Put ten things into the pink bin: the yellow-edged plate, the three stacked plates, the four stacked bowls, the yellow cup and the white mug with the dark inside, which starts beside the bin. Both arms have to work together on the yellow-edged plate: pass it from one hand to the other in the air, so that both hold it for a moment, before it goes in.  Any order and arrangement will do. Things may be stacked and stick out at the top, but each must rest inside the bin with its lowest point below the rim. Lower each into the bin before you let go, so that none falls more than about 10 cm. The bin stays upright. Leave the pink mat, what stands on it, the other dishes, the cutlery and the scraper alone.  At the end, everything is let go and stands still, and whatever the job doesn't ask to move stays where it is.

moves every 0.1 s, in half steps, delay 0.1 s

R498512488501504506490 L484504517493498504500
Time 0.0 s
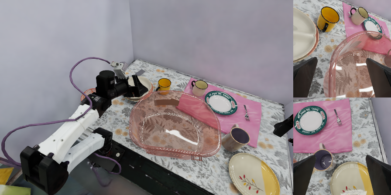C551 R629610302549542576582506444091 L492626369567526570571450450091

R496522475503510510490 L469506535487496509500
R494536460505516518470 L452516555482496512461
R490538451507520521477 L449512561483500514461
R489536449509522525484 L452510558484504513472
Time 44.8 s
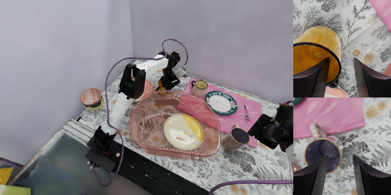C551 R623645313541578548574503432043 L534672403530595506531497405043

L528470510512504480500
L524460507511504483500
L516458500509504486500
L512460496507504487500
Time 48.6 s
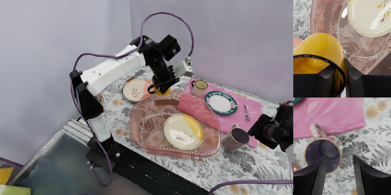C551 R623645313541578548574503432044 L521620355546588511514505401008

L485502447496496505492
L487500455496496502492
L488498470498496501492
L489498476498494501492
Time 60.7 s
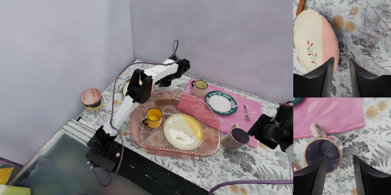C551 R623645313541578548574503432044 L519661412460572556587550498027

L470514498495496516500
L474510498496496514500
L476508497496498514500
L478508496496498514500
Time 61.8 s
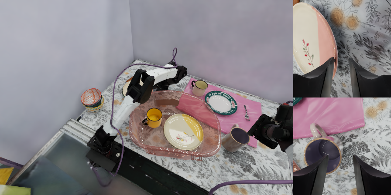C551 R623645313541578548574503432044 L514672410452571552581558496027

L475486504508498502500
L480484504505498502500
L477490503505498504500
L476494502503498505500
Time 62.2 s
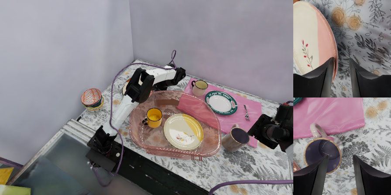C551 R623645313541578548574503432044 L513673410452570554582558498027

L474496498503498505500
L477492499
L478490498
L478490498498498505500
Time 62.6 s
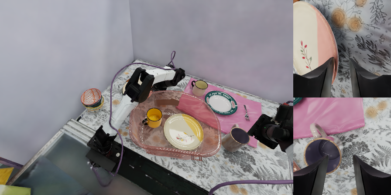C551 R623645313541578548574503432044 L512674410453569555582557499027

L480490497498498505500
L480490497498498505500
L478490498498498505500
L480490497498498505500
L478490498498498505500
L478490498498498505500
L478490498498498505500
L480490497498498505500
L478490498498498505500
L480490497498498505500
L480490497498498505500
L482490496
L482490496
L482490496498500505500
L482490496498500505500
L482490496498500505500
L482490496498498505500
L482490496498498505500
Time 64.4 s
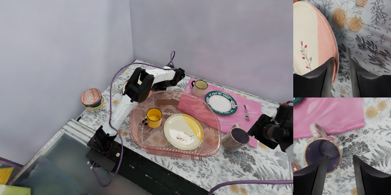C551 R623645313541578548574503432044 L512674410453569555582557499027

L482490496498500505500
L484490495498500505500
L486490496498500505500
L489490497
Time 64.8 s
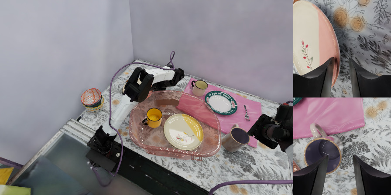C551 R623645313541578548574503432044 L511674410452568555582558499027

L490490499
L487484498
L485478497499500507500
L485478497499500507500
L486478496498500505500
L487480498500500504472
L489480497500500504472
L491482496499500503482
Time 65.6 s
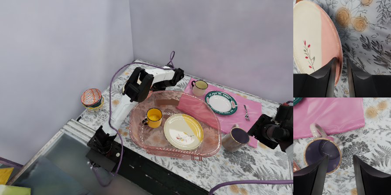C551 R623645313541578548574503432044 L509673410450567555580560499009

L497488495498500501491
L497490495498500501491
L497490495498500501491
L494474497499504503491
L488458499502508504491
L477426503504514507491
L467400506507520512491
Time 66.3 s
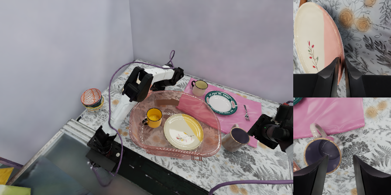C551 R623645313541578548574503432044 L509669411453567557580560497008

L461372503510528515492
L453358501512532518493
L446340488512540523493
L458364493511532521493
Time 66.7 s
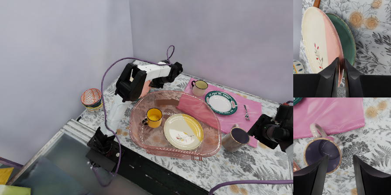C551 R623645313541578548574503432044 L505658409459566563579560489007

L462354489516536521493
L464352479517542523493
L458344464516548525493
L465334451518554525493
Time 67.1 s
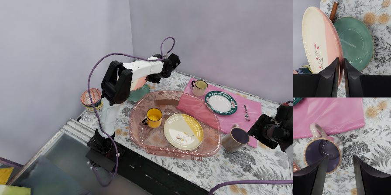C551 R623645313541578548574503432044 L500641405468563571574563478007

L481362469518542517493
L490376465518544517493
L501404459512546518493
L505418443510554522493
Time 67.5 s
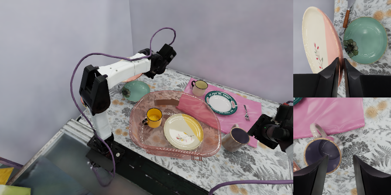C551 R623645313541578548574503432044 L497623398482557580567566467007

L515420431509558518493
L525422423512560514493
L523438449512544509493
L530458450510542510493
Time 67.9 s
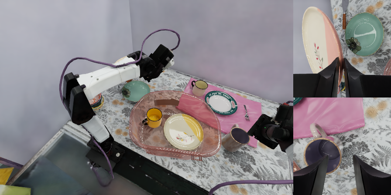C551 R623645313541578548574503432044 L499615385503557582553569451007

L537472446507544512493
L532480453507536512493
L537472442506544508493
L537464437507546505493
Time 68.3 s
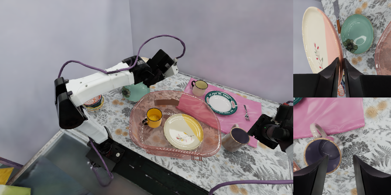C551 R623645313541578548574503432044 L503616376516559579540569440007

L525468455509536504493
L527466449509540504493
L534468445507546505493
L537470434506554508493
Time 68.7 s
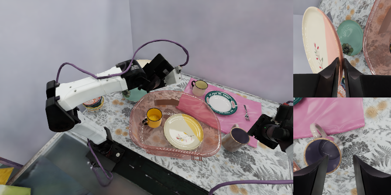C551 R623645313541578548574503432044 L506615367529561574527569433007

L544468426506560508493
L545468428507560505493
L544468431506560503493
L543472436506560503493
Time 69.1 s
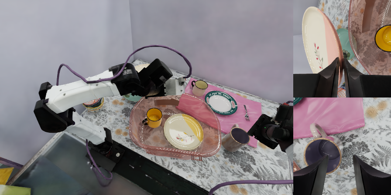C551 R623645313541578548574503432044 L510614354545565561504567426007

L543472436507562501493
L546472437508564498493
L546472437506564494493
L547472436507566492493
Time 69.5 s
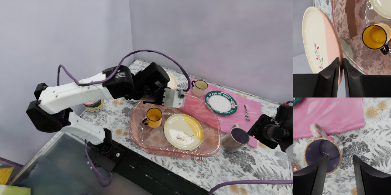C551 R623645313541578548574503432044 L512614345557569545482564426007

L550474437508566489493
L553476438508568485493
L557474437507570483493
L563470439507570478493
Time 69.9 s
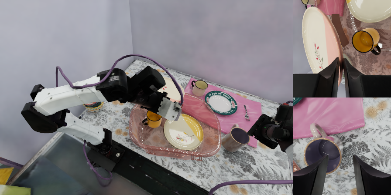C551 R623645313541578548574503432044 L513618336564573526459560431007

L569464438506572474493
L573460442505572472493
L575456449505568468493
L573446463506556465493
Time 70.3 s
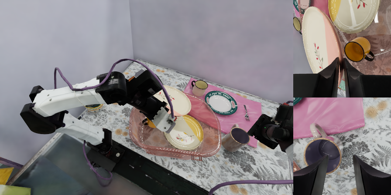C551 R623645313541578548574503432044 L516621327566575503440556442007

L572448468508550464493
L571446471506544465493
L573446475506542465493
L572446477506540465493
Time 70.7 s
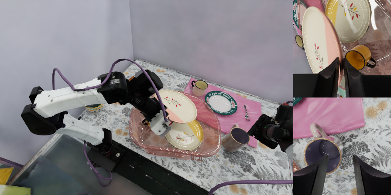C551 R623645313541578548574503432044 L517622324567574491433555451007

L571448480507536467493
L572448482507534467493
L571446480506534465493
L570446483506532465493
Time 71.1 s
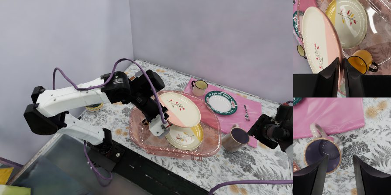C551 R623645313541578548574503432044 L519624322566574484428555457007

L566442487505526463493
L562440489506522465493
L560440493506518465493
L558440494506518465493
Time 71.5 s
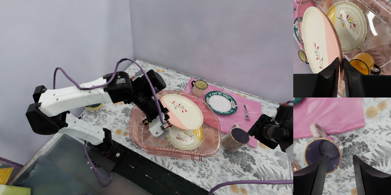C551 R623645313541578548574503432044 L520624321566573481427555460007

L558440494506516465493
L558440494506516465493
L558442494506516465493
L558442494507516467493
L569460490504526469493
L579476487501534472493
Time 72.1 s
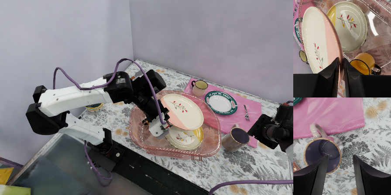C551 R623645313541578548574503432044 L521624321566573480427555460007

L588504487497546474493
L591524487497554477493
L581514486496552472493
L571514489496554471493
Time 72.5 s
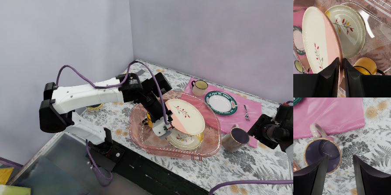C551 R623645313541578548574503432044 L525634322557576469419548467007

L562514492492556468493
L557514497492556468493
L548528497489552472493
L536538492489550474493
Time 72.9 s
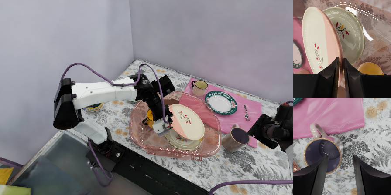C551 R623645313541578548574503432044 L527643326551576459414546479007

L531522481487542475493
L528520476488534477493
L525518471486524478493
L520526469485518481493
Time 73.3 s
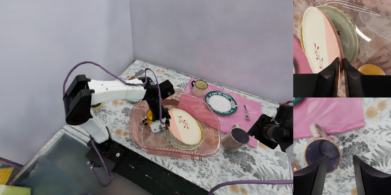C551 R623645313541578548574503432044 L526652327544577453411544488006

L506542469483514486494
L496552471483510493494
L483562468482506501494
L480554467480504506493
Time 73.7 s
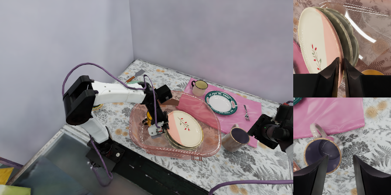C551 R623645313541578548574503432044 L525660326546575452412547490007

L481544469481504508493
L489526474482504505520
L491518475482504505520
L494514476482504505518
